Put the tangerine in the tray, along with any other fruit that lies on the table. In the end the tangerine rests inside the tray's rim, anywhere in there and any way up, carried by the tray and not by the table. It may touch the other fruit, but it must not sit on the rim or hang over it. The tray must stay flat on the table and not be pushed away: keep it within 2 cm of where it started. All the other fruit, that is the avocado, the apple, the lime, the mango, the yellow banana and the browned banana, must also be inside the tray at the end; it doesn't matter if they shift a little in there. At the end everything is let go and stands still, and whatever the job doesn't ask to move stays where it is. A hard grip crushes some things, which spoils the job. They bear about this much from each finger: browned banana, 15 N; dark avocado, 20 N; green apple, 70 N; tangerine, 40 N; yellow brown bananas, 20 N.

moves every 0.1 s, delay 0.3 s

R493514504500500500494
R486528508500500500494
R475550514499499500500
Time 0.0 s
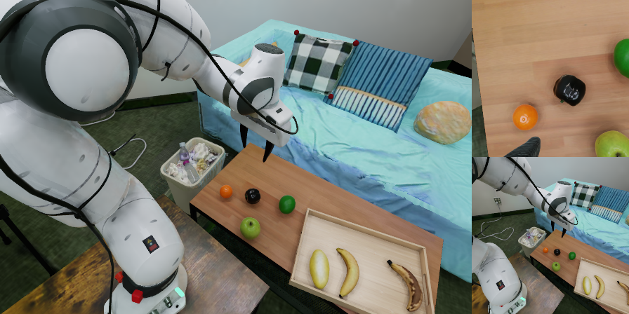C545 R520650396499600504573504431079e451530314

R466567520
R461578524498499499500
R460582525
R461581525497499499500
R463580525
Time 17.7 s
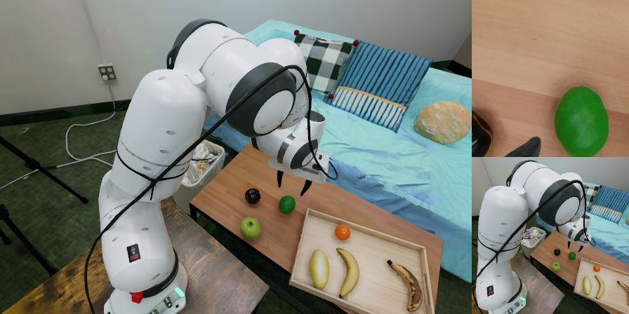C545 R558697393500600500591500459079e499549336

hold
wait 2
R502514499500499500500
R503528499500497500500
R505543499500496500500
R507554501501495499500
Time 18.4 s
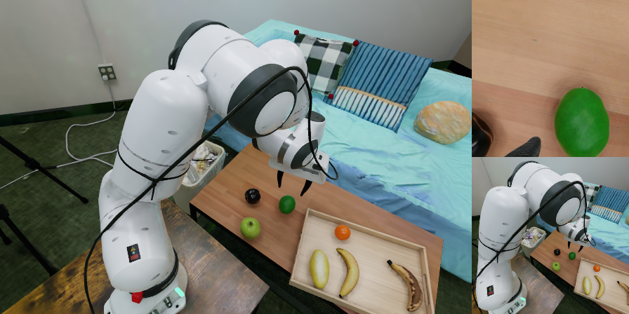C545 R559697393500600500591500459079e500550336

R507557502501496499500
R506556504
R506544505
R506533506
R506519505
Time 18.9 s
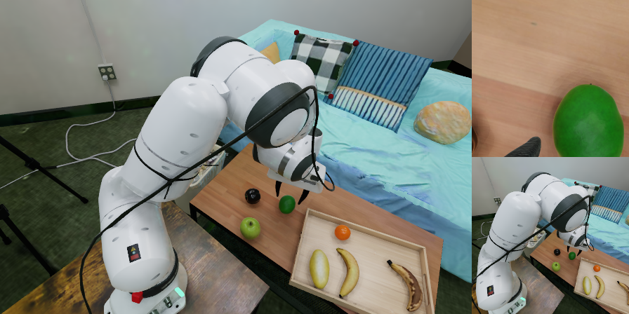C545 R558712392498600499593502463079e507557339

R506510504501500497500
R505502502500500497500
R504498501500500497500
R501496499500500497495
R499495498500500497495
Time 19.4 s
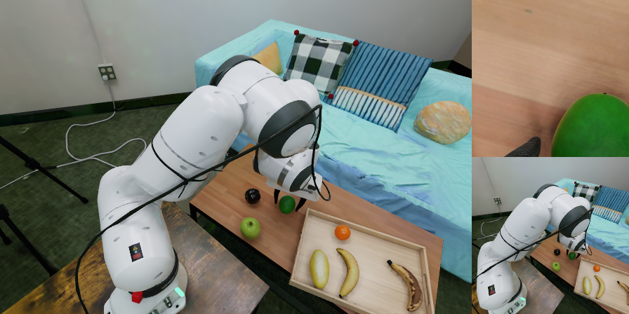C545 R559723393497600500593503464079e513566343

R498495497500500497493
R499495497500500497493
R499495497500500497493
R499495497500500497493
R499495497500500497493
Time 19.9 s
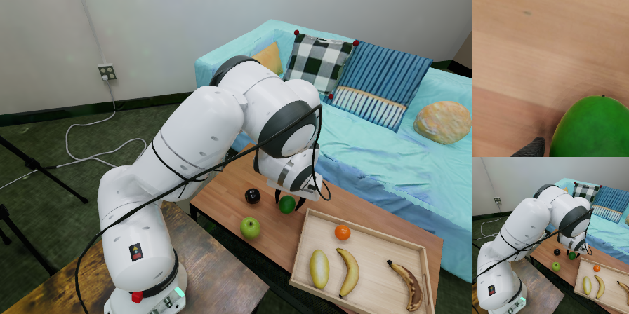C545 R559723393497600500593502464071e513566343

R498495498500500497493
R498495498500501498493
R497494497500501498495
R497494497500501499495
R497484497500502500506
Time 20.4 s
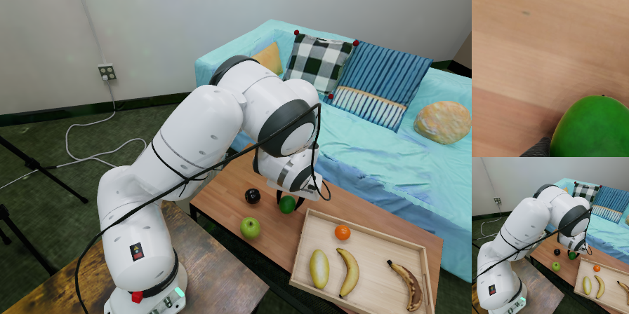C545 R560723393499600500593501464062e512566344

R498474499
R499457500
R498445499
R496455499
R494470498500502503500
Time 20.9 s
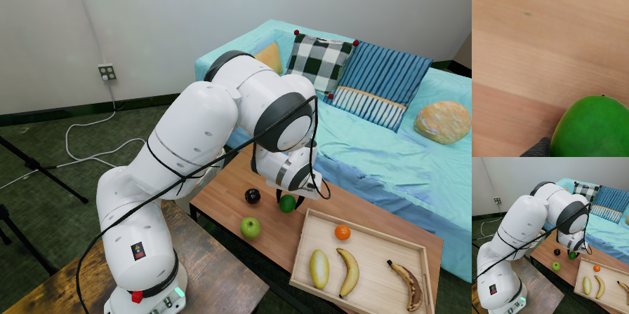C545 R560718393502600500594499465062e509562343

R493487497500502503500
R493499498501501504500
R495504500501502504500
R497503502501502504500
R500502503501501503500
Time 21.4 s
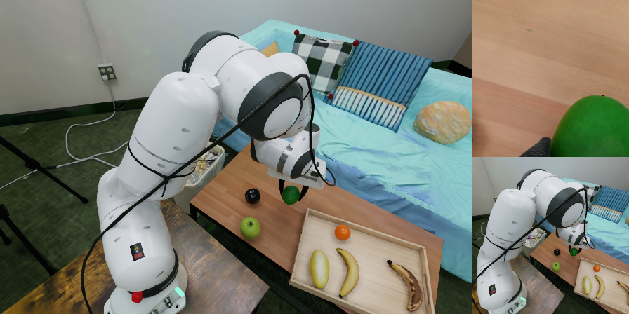C545 R560706392503600499594497465062e503554340

R501502503
R502502503
R503502503
R503503503
R503503503
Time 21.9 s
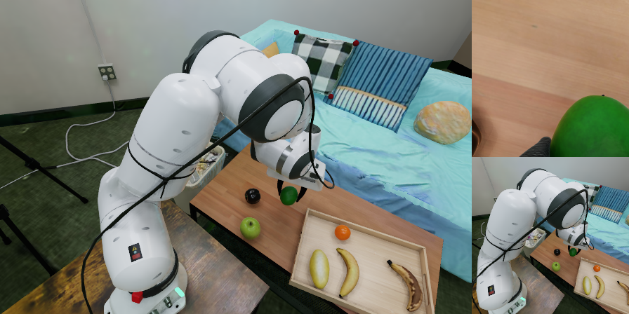C545 R558706392500600500593500462062e504554339

R502503502
R501503501
R501502501
hold
hold
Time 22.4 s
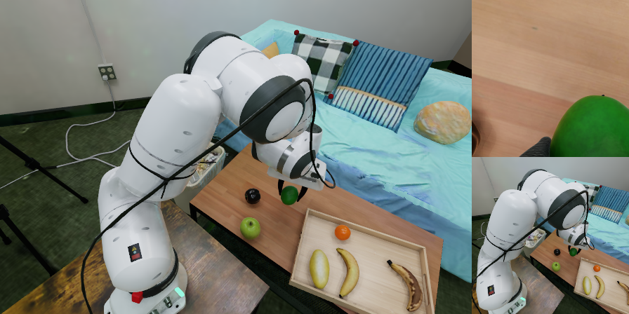C545 R559707392500600500593500463062e504554339

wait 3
R503488497
R507477495
R527476480500498500500
R546477465
R561482453500495499500
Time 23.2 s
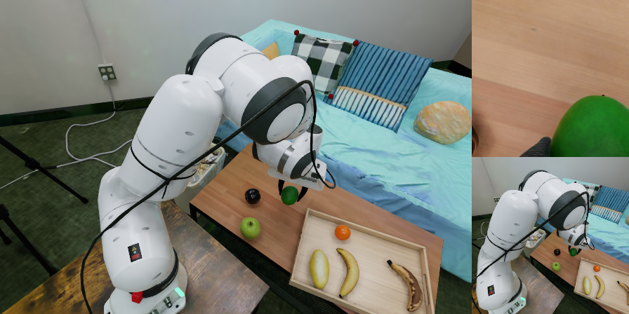C545 R560707393500600500593501463062e505555338

R568488448500494500500
R569494449500492500500
R568500454500491500500
R568505459500490500500
R569508461500489501500
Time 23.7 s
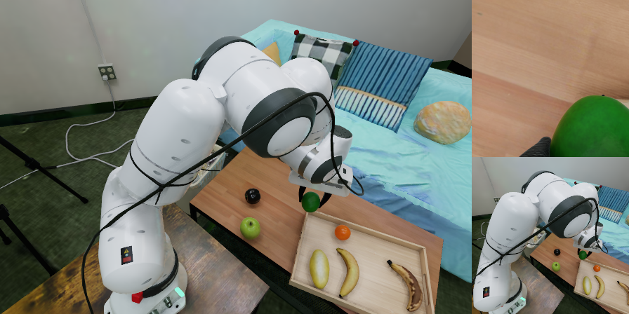C545 R578700378500600500595500469062e508555331

R571510461500489501500
R573512460501490501500
R573520461501492500500
R573528463501494500500
R555539477501497500500
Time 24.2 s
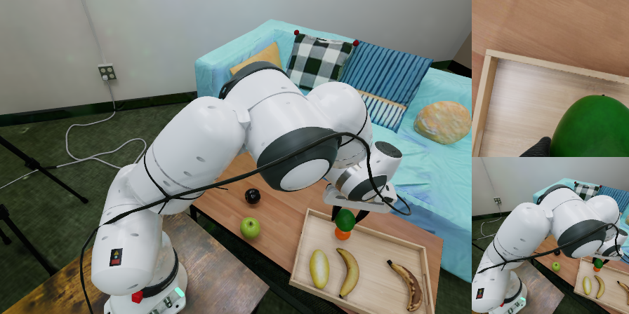C545 R603700360500600499598500483062e517563323

R538547489
R521544499
R511536503
R508523503
R508514502
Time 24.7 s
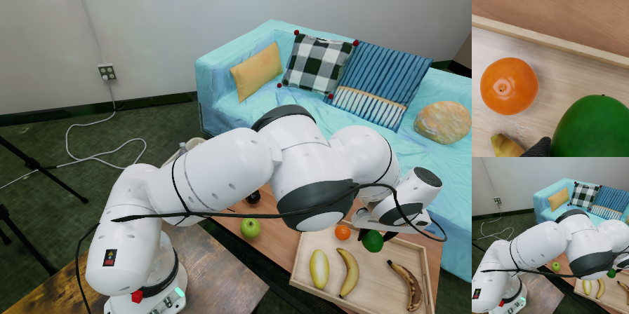C545 R623712347499600501599501488062e528579318

R506507500498499497500
R503505498498499497500
R503504498498499497500
R503503498498499497500
R503503497498499497500
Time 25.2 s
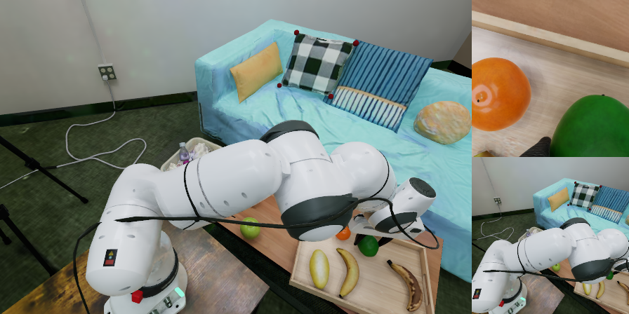C545 R623719348497600502599503488062e530586318

R503503497498499497500
R503503497498499497500
R503503497498499497500
R502503497498499498500
R501502497
R500500498
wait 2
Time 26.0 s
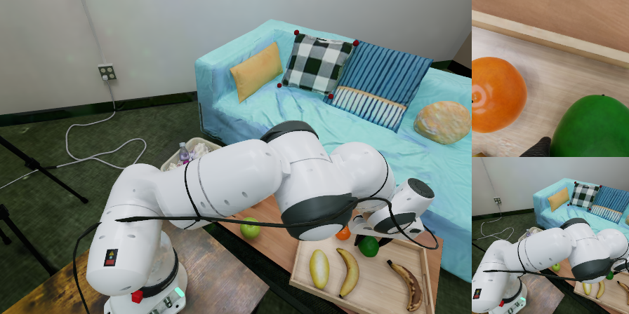C545 R624720348499600502599501489062e531587319

hold
hold
hold
hold
R499499500500501500518
